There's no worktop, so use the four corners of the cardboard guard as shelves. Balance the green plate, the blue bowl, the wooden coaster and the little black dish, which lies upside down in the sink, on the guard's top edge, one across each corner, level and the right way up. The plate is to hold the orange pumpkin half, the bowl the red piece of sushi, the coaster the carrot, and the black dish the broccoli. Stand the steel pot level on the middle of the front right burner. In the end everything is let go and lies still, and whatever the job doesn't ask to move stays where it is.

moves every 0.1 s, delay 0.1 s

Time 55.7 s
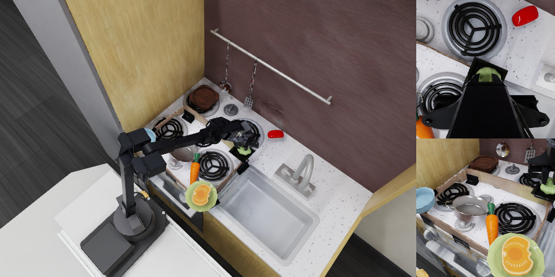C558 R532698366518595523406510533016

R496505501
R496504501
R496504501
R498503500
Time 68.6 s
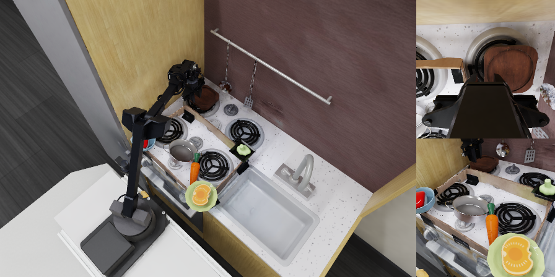C558 R493704416506600506432509427024

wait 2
R500509499
R499519498498500500500
R500521497
R499521497
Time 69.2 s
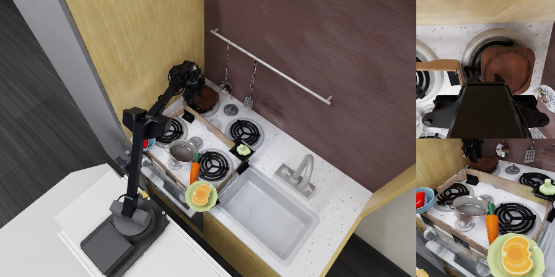C558 R493706417507599507432510427024

R499516498
R500514499
R500509499
R499505498
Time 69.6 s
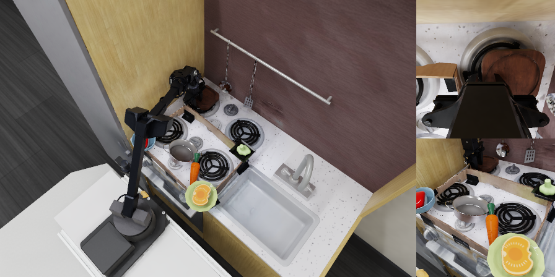C558 R494711417507600507432509427024

R499502498500500500495
R499503498500500501495
R499503498499501501490
R499503497498501501491
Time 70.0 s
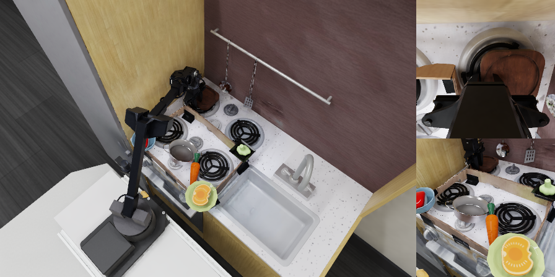C558 R494712418507599508432510427020

R499502498499500501492
R498502499500500501494
R499502499500500500495
R499502498499500500495
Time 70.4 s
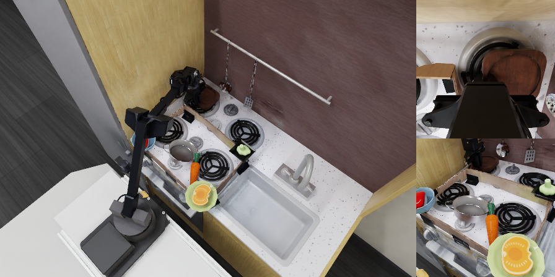C558 R494711417507599508432511427008

R499501499499500500495
R500501499500500500495
R499502499500500500505
R499501499
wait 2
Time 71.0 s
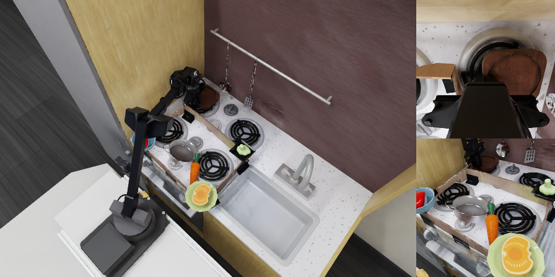C558 R494711417507599508432511427008

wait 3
R500486501500500500490
R499471502501500500493
R494463497
R490459494501499500494
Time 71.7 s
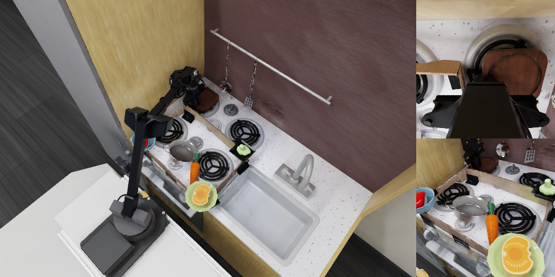C558 R493710415506600503432506427008

R477463485503499502494
R467473474504500503494
R465483471502500503494
R469486476503499502494
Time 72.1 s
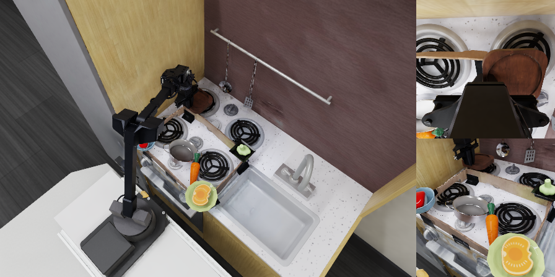C558 R485702405502600500432502427008

R479491485504500501494
R487496491503500500494
R494495499503500500494
R497492504504500500494
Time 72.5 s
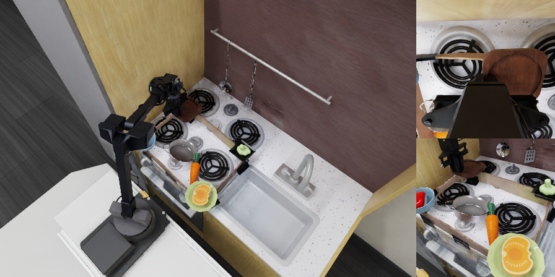C558 R478703397500600499433499426008

R499490506505500499494
R500490506504500499494
R500491505504501499494
R500490506504501499494
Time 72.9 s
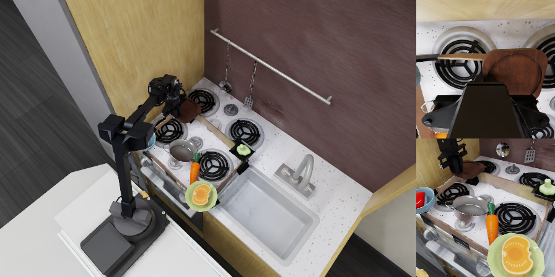C558 R477703397500600499432499426008

R500493504
R500496502
R500497502
hold
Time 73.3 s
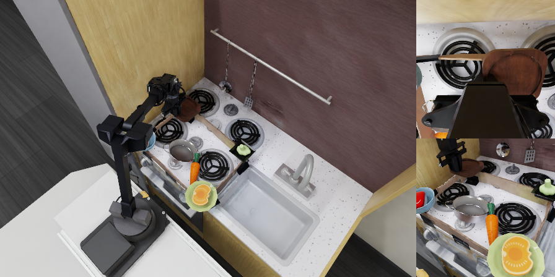C558 R477701397500600501432501427008

hold
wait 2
R501507501501499497494
R502515501502499494494
R500516499501499496494
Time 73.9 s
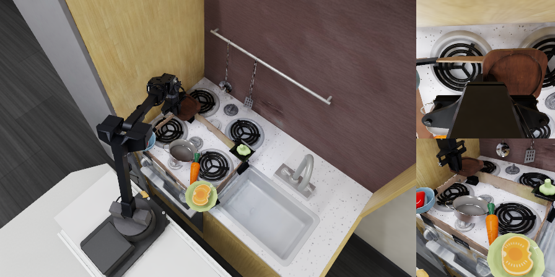C558 R477702399502600505432505427008

R499515496
R500511498
R501509498
R500508497498500499514
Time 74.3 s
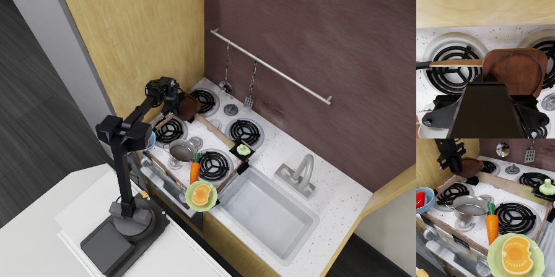C558 R477703400505600507432509427008

R500506497498499499514
R499505497498499500511
R500506497
R500506497
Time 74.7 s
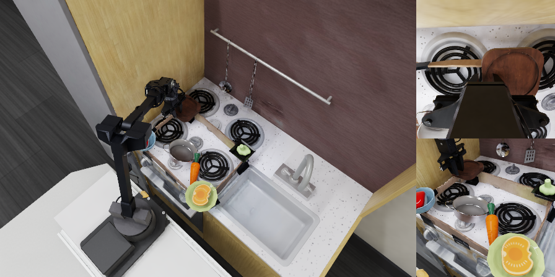C558 R477704400506600508432509427020

R500505497
R500503498
hold
hold
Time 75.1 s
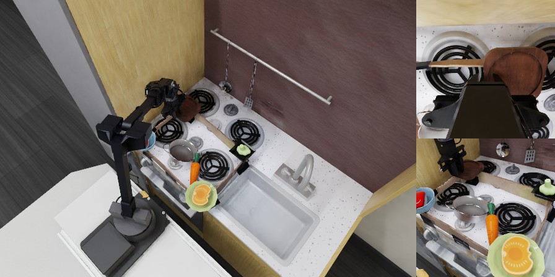C558 R477705399505600506432508427020

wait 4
R500484500501501500500
R500469500
R506466485502509499500
R513464473505517497500
R517473456506525497520
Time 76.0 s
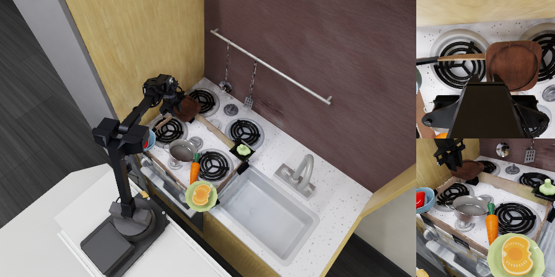C558 R477697396507600507428510431020

R520485445505531497520
R520492441506533497512
R519494442507532496500
R519499441506532496500
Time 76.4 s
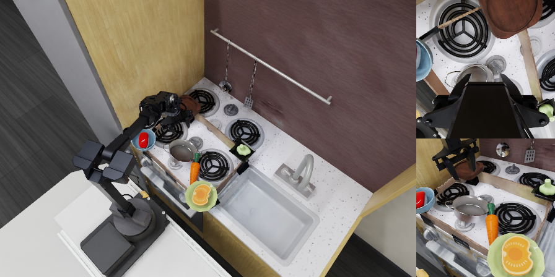C558 R484693375513599508407515467040

R519503442506532496500
R516515453504526497500
R512525463503519499500
R506525477501511500500
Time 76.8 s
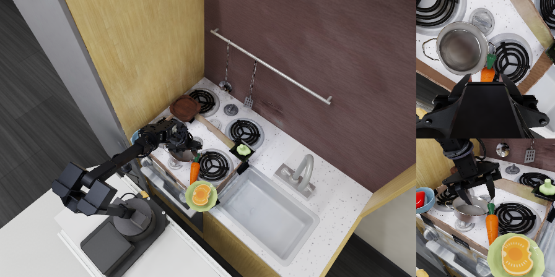C558 R490696357521598508402521503040

R504519486500507500500
R502510495501503500500
R501504496
R501500499
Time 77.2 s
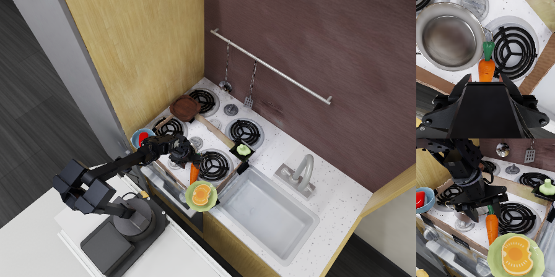C558 R492704351522597507403521513040

hold
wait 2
R502507500
R503516500
R503517500
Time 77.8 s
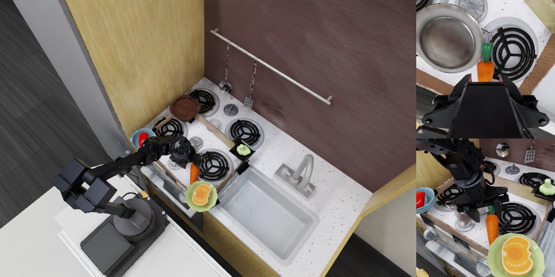C558 R493704351523597509403521513040

R502515499
R502513499
R502513499
R502511499
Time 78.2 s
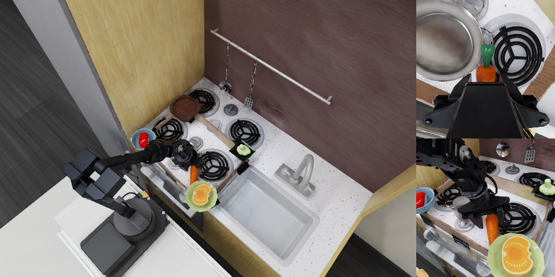C558 R494710352522597508403521513040

R502509500
R501505499
R500503499
R500501499500500500492
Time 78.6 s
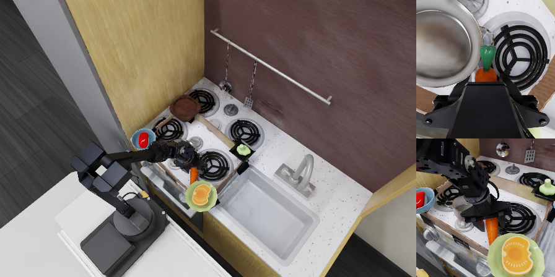C558 R495714352522597508403521513040

R500500500500501500492
R500500500500501500484
R500500500499500500484
R500500500499500500484
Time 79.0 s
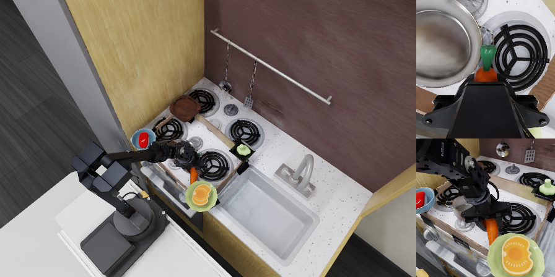C558 R495714352522597508403521514029

R500500500500500500484
R500500500500500500484
R500500500500500500492
R500500500500500500492
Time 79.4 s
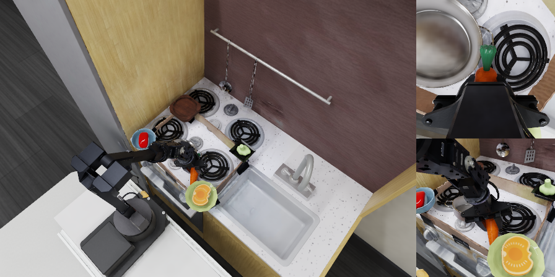C558 R495714352522597508403521514026

R500500500500500500492
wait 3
R502488508
R504476517501498500490
R504470520
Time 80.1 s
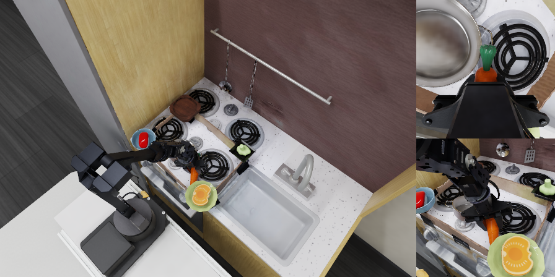C558 R495713352522598505403521514026

R503469521
R500464525501500501490
R496460530499500503490
R492468544498499504490
